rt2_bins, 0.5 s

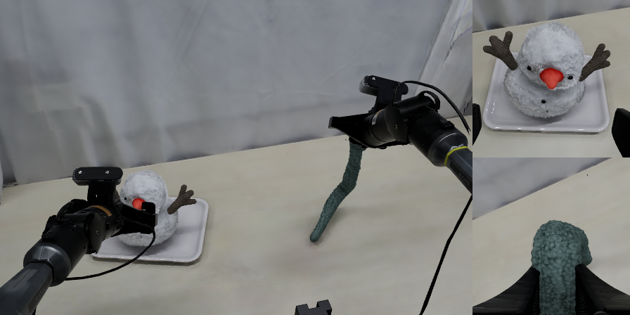R 418 -284 300, 68 -4 -73, -27 -94 -20, 22. L 374 198 230, 74 -20 -64, -26 -96 0, 100. Camera -255 104 896, 73 -15 -66, -20 -98 0

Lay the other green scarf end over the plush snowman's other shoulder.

0 112 142 171 129 108 147 255 134 110 129 125 115 118 0
